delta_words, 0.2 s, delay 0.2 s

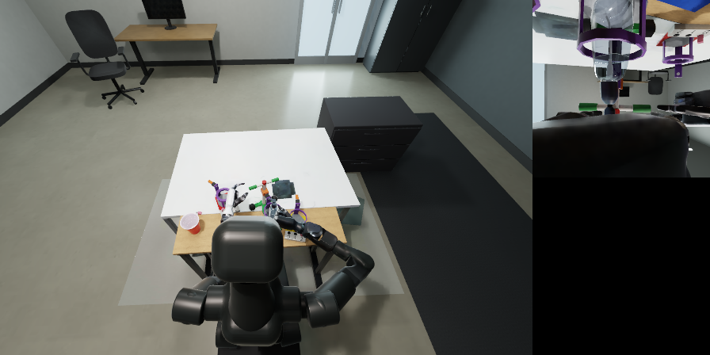R 41 935 543, -39 33 86, -91 1 -42, 57, tips -55 85 167, -60 158 180, -50 91 113, -69 94 108, -86 95 101. L -113 910 653, 83 18 52, -39 -48 78, 44, tips -5 113 152, -4 179 160, 16 107 102, 27 112 103, 43 113 105. Camera 1141, 0 78 63, 100 0 0

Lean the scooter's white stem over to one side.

R right 5 up 2 near 3 tipnear 1 cw 1 open 6t500501500i500500500 L right 0 tipaway 0 open 6t500501500i500499500
